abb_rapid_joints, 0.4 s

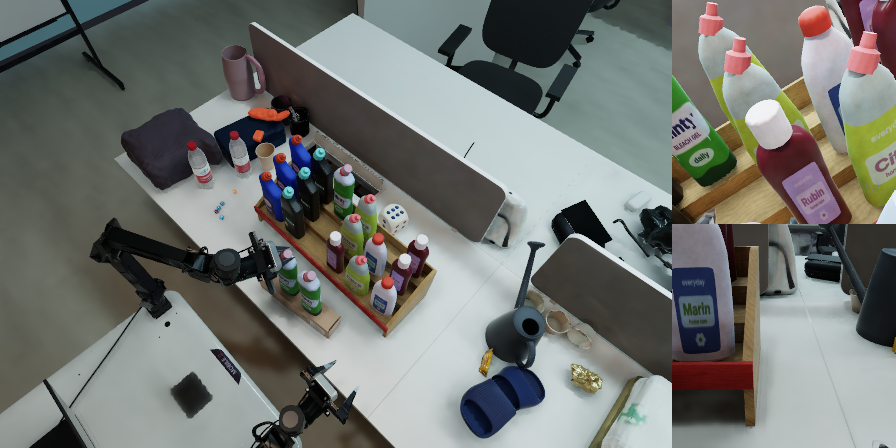R joints 1 3 0 3 2 -1, 249 -309 175, 100 -3 -3, -3 -100 2, 88. L joints -57 82 71 -2 -40 17, 341 2 331, 94 -27 -22, -34 -85 -41, 28. Camera 46 -476 1364, 37 37 -85, 71 -70 1
T_ROB_R: MoveAbsJ [1.1,2.5,0.0,2.9,2.4,-1.1], vmax, fine, tool0;
T_ROB_R: g_MoveTo 88.4;
T_ROB_L: MoveAbsJ [-57.3,82.5,70.7,-1.6,-40.2,17.2], vmax, fine, tool0;
T_ROB_L: g_MoveTo 28.1;

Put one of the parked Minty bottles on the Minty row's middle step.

T_ROB_L: MoveAbsJ [-57.4,82.0,70.8,-0.7,-40.6,17.0], vmax, fine, tool0;
T_ROB_L: g_MoveTo 0.0;
